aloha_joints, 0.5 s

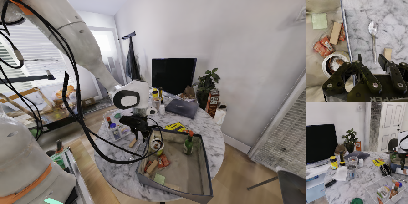R joints 20 10 -33 -148 6 147 -33, 376 -108 121, -20 -1 -98, -25 97 4, 46. Camera 156 -430 567, 66 59 -47, 63 -77 -8
[0.355, 0.178, -0.581, -2.583, 0.096, 2.563, -0.577, 0.52]

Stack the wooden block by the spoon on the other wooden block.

[0.203, 0.016, -0.725, -2.493, 0.060, 2.271, -0.618, 0.52]
